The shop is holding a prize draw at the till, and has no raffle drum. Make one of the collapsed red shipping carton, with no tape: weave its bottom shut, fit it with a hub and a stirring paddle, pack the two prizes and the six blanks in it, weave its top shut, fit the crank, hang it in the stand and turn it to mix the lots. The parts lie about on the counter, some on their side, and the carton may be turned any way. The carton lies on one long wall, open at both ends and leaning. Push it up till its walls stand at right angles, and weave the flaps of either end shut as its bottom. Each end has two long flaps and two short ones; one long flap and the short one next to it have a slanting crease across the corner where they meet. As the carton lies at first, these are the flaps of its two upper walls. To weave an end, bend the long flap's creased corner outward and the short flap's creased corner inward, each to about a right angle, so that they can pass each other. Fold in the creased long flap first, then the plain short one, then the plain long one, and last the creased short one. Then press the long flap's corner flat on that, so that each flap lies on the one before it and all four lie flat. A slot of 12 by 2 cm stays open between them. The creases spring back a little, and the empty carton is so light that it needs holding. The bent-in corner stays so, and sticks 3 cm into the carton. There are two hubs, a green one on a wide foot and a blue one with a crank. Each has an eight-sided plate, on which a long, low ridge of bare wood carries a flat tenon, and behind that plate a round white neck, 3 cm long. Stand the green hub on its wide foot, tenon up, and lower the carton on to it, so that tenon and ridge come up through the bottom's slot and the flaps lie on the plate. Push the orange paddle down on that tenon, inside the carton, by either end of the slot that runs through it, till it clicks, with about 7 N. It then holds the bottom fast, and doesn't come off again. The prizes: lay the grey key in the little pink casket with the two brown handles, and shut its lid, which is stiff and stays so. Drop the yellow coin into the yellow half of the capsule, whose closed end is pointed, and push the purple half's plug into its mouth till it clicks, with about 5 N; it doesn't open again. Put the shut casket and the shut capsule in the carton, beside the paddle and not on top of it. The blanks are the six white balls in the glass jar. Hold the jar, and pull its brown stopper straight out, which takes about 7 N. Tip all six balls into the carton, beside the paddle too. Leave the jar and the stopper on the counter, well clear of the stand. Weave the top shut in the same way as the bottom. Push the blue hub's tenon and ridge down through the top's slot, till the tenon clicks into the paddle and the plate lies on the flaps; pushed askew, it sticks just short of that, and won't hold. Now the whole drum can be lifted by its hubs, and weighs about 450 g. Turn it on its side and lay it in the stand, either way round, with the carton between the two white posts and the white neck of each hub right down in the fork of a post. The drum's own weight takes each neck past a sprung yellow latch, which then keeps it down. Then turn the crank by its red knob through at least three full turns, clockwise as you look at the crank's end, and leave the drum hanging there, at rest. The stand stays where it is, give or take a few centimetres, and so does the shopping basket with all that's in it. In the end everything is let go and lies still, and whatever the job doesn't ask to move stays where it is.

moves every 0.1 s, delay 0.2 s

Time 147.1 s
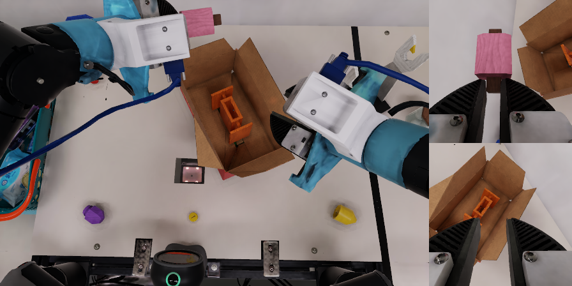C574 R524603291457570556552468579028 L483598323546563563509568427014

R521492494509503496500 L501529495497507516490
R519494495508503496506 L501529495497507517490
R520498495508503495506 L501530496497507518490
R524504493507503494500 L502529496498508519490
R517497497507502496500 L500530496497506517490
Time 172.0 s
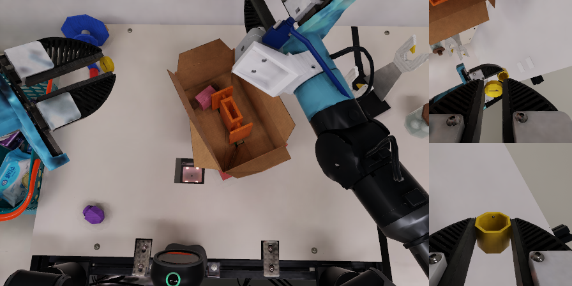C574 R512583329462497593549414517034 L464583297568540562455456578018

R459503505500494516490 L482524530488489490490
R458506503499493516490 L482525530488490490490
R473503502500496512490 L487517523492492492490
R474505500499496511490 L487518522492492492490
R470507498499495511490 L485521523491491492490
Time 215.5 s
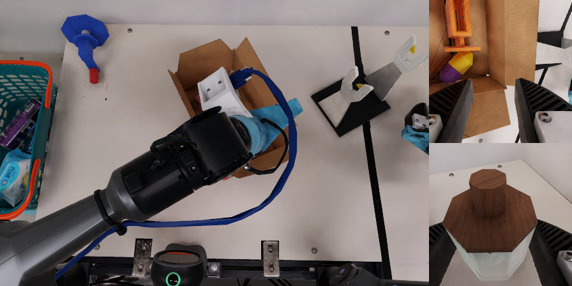C574 R623660311532539586594500466066 L518628290534587537582454534043

hold
hold
R504486500498500493490 L497496499504505500500
R508471501497501486490 L494493498508511501500
R508471501497501485490 L494493498508511501500
R508468501496502484490 L495494499510512501500
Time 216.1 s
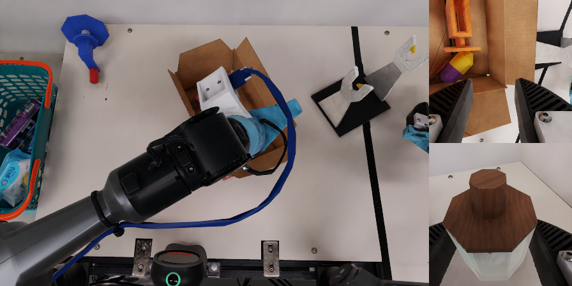C574 R624657311533539586594498465066 L518627289535586537583453531043

R508466500495502483490 L494494500511513501500
R507470500495502485490 L495495500511512501500
R505466498495502485490 L495494501511512501500
R502464497495502485490 L494493502512512501500
R501462496495502484490 L494493501512512501500
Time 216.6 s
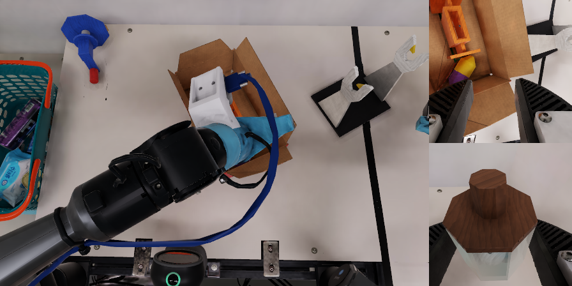C574 R626642311543533584590476464066 L515624288541582540587451512043

R497461495495501485490 L494493502512512501505
R492461494494501486490 L494493502511512501505
R489460493494500487490 L493493502512512501500
R483463493493499489490 L493493502511512501500
R477466492493497491490 L494493502511512501500
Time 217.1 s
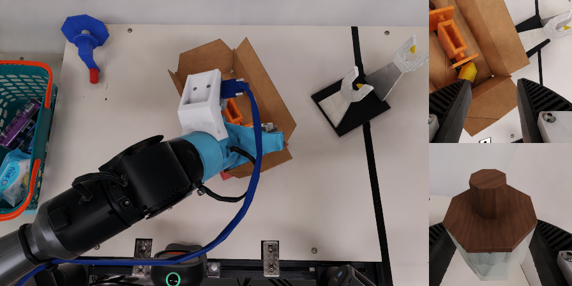C574 R625626310550528582582456464066 L512620286547577543587453489047

R473470492493496492490 L494493502511511500500
R468476492492493494490 L493493501511511500500
R464482492492491496490 L493493501510512500500
R463485492492490497490 L494493501510512500500
R461490493492488498490 L494492501510512500500
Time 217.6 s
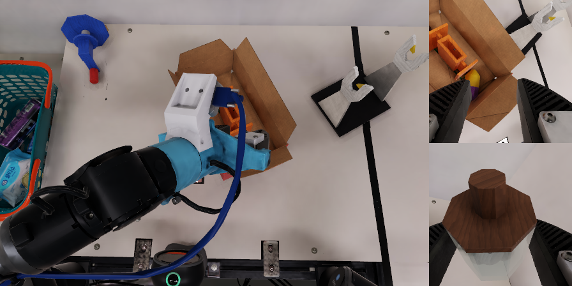C574 R614612307548528583579445473066 L509616285554571545584457467047

R459494495492486500490 L494492501510511500500
R456497496493485501490 L493493501510511500500
R453500497493483502490 L493493501511511500500
R453501497494483502490 L493493501511512500500
R455502498494483502490 L494492501511511500500
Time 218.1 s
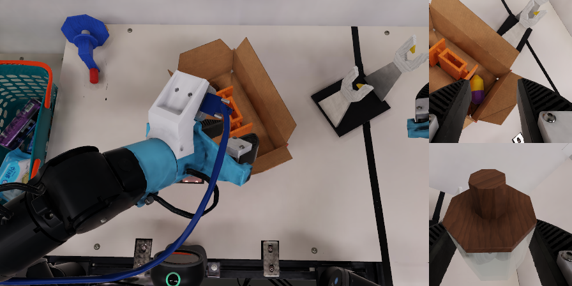C574 R597608305534535587581443491066 L506612284561566544577464448047

R455503498494483503490 L494492501511511500505
R454504497494483503490 L493492501511511500505
R457505496495484503490 L493493501510511500500
R456505495495483503490 L493493501510511501500
R455506495495482503490 L493492501510511501500
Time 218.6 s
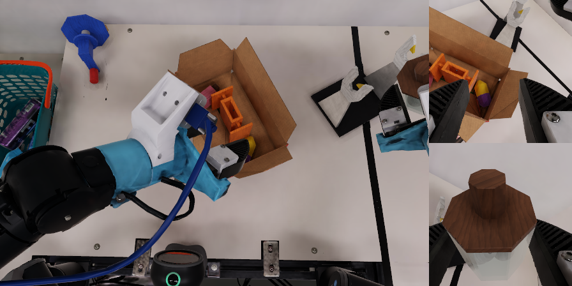C574 R579609304512542590583446513066 L503609283568561541566473430052

R457506495495483503490 L492494501509510501500
R456506494495483504490 L491496499509511501500
R454506493495482505490 L491497498509512502500
R457505492495483505490 L492497498508511502500
R456505491495482505490 L492497497508512502500
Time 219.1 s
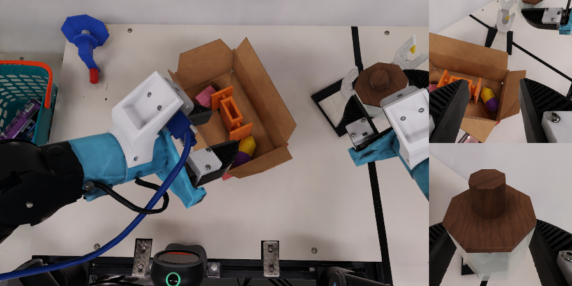C574 R562611302491546588581452534066 L500604282574555538553485417052

R455506490495482506490 L491496497509512501500
R458506490495483506490 L492496497508511501500
R456508489494482506490 L495499498504507501500
R455510488493481507490 L498503500501503501500
R459511489493483507490 L499504501
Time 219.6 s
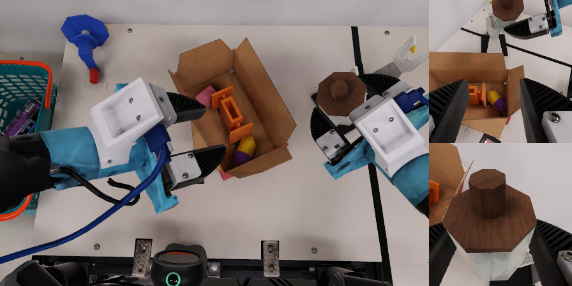C574 R546612299469547582575459552066 L497600281580551532538498408052

R457511487493483508490 L499503503
R455511485492482509490 L499503503
R460513486491483508490 L499503503
R459515483490482509490 L499503502
R456515481489481510490 L500503501
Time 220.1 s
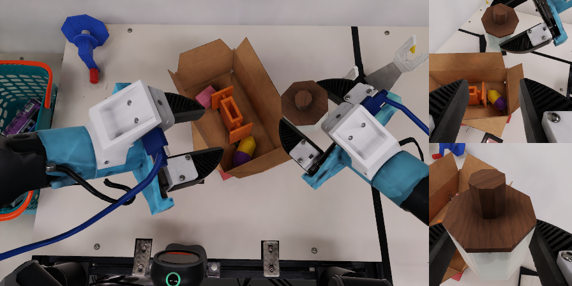C574 R531613295449547572566468568066 L496600281580552531536499407052

R461513483490484509490 L500503501
R462513482490484510490 L500503501
R465513482490485510490 L500502501
R466513482489485510490
R473510484491488508490
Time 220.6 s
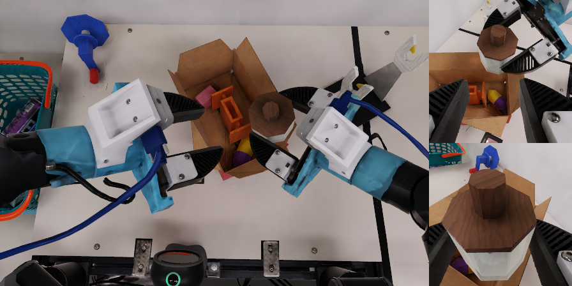C574 R518616291432545558556481580066 L496601281580552531537498407052

R476509485492490507490
R478509486492490507490
R479509486492490507490
R481508487492491506490
R482507486493491505490
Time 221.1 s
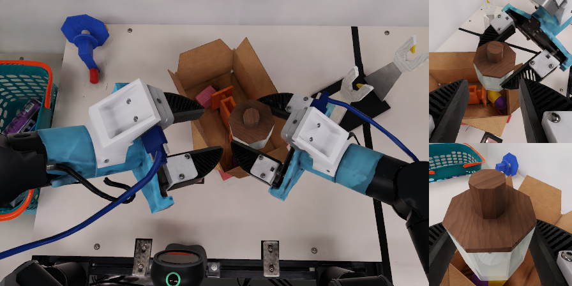C574 R510618289424543549550491586066 L496601281580552531537498407052

R483507486493492505490
R484507486493492506490
R484507486493491506490
R486506487494492505490
R488504488495493504490
